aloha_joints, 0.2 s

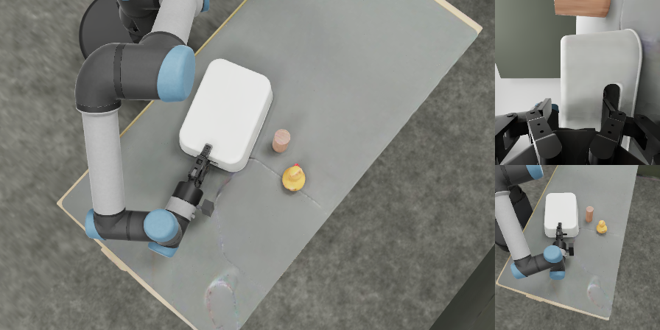R joints -207 -38 76 -45 -69 -88, 481 2 72, -66 74 -11, 7 -8 -99, 68. Camera 779 -16 1461, -16 7 -99, 41 91 0
[-3.617, -0.655, 1.322, -0.780, -1.208, -1.530, 0.80]

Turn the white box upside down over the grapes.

[-3.623, -0.629, 1.276, -0.761, -1.214, -1.531, 0.80]
